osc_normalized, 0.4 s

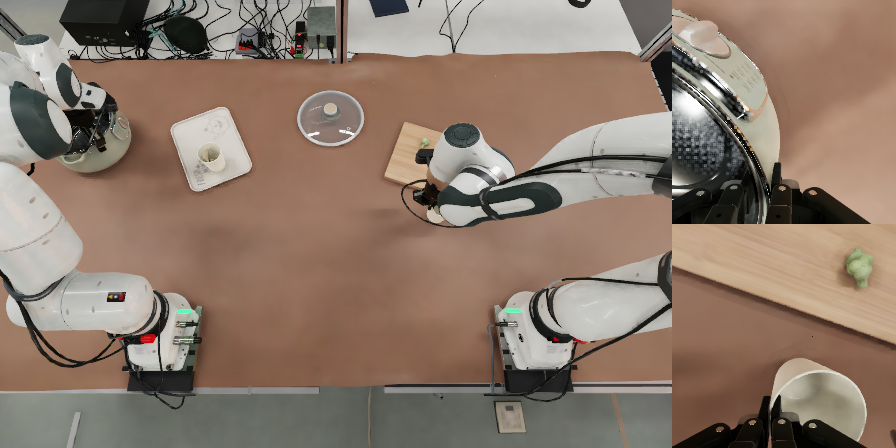R 315 -255 96, -2 -7 -100, -1 -100 7, 5. L 527 797 105, -20 13 -97, -66 -75 4, 18. Camera -89 25 1037, 35 1 -94, 0 -100 -1

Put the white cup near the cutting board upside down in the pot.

[0.065, -0.033, 0.213, 0.359, -0.002, -0.001, 1.00, -0.285, -0.098, -0.003, 0.000, -0.006, -0.169, 1.00]
